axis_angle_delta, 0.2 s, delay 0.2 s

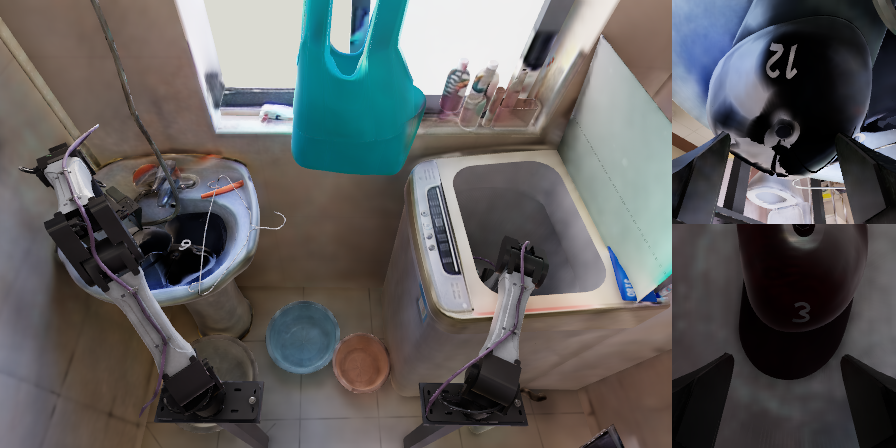R 366 -406 425, 50 9 -86, 14 -99 -3, 87. L 359 541 845, 4 10 -99, 81 -59 -3, 87. Camera -160 24 1664, 57 -1 -82, 1 -100 1

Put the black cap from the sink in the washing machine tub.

right position: 0.8 -0.7 0.3; rotation: -0.71 -0.52 -0.48 2.0; gripper: 8.7
left position: 1.0 0.8 -3.9; rotation: 0.57 -0.82 -0.01 3.6; gripper: 8.7
